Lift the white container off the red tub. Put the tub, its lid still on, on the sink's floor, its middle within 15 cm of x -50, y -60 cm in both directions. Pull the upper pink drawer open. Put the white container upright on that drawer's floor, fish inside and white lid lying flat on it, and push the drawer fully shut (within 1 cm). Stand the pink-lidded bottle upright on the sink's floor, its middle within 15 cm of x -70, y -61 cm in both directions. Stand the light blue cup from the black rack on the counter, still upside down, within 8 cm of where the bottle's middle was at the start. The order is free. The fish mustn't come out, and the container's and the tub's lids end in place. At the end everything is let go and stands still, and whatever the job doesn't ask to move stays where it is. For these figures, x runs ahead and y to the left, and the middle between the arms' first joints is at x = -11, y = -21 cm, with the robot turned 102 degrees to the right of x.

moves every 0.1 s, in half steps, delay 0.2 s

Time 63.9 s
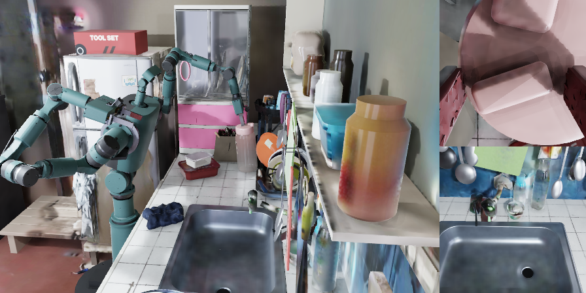C520 R428596565593534489489498401086e335622529 L530655755525597498492500400045e441566755

L502502501500502500460
L502504501500502500460
L500502500500500500468
L500502500500500500468
L500502500500500500468
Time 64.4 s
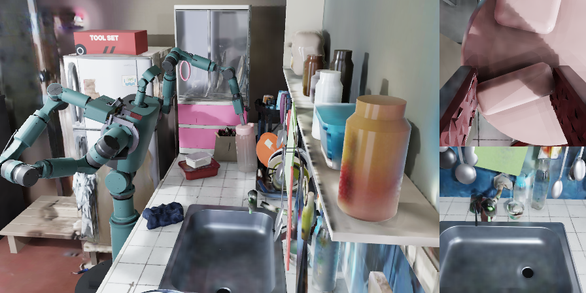C520 R428596565593534489489498401086e335622529 L530655755525597498491500400032e441566755

hold
L500486500
L499470498
L494478478500488500490
L490488460500478500490
L488496451500478500490
L488498451501478498490
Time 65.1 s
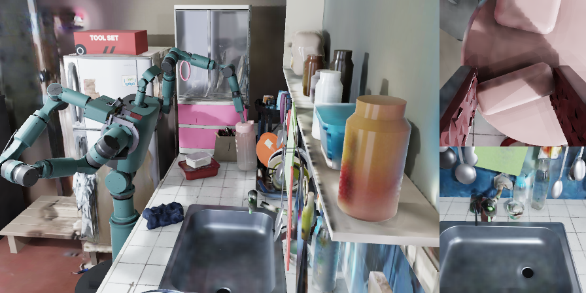C520 R428596565593534489489498401086e335622529 L529651751525597500500500400032e439567751

L491500458501480498490
L492504462500482500490
L494512476500490500490
L497518489
L499518496
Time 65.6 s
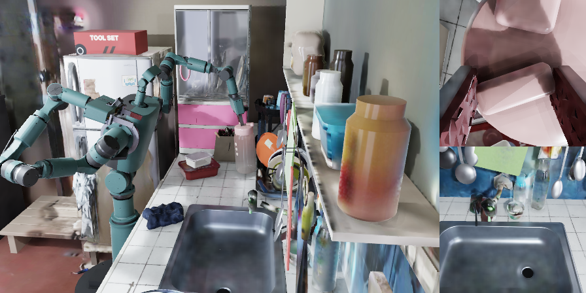C520 R428596565593534489489498401086e335622529 L526652740525597504517500401032e436571742

L501518498
L500510500
hold
hold
hold
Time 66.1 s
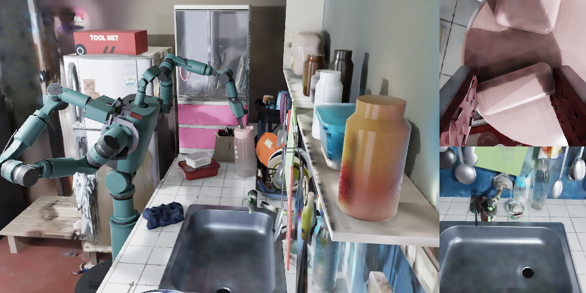C520 R428596565593534489489498401086e335622529 L526655740525597504517500402032e436572740

R510504515498496501460 L500500500500498500514
R521508531494494500460 L500500500500498500514
R539514554487490501475 L500500500500500500509
R555520573485486502493
R565526588481482503500e505416528 L496482499
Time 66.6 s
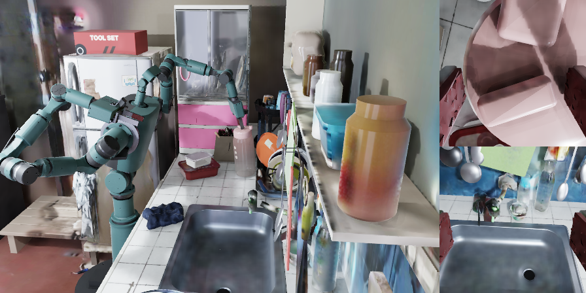C520 R433597573594534492495492400050e334615531 L526655740525597504518500402046e435572740

R572528601478480504500e509394542 L490464497
R573530603478480504500 L490444506501494498490
R574528601476480504500 L491432512503488497490
R574530601476480504500 L495418532507470489500
R576532602478480504500 L502406552509454484500
